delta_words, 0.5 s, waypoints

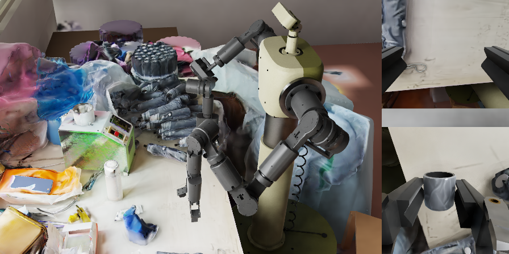R 73 1249 1619, 0 100 0, -100 0 10, 35. L 7 1135 1133, -1 99 15, -11 -15 98, 78. Camera 1315, 0 56 83, 100 0 0

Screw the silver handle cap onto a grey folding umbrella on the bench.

R left 33 up 65 near 19 tipnear 7 cw 34 tipright 3 close 5 L left 43 up 37 away 157 tipaway 25 cw 4 tipleft 8 close 12
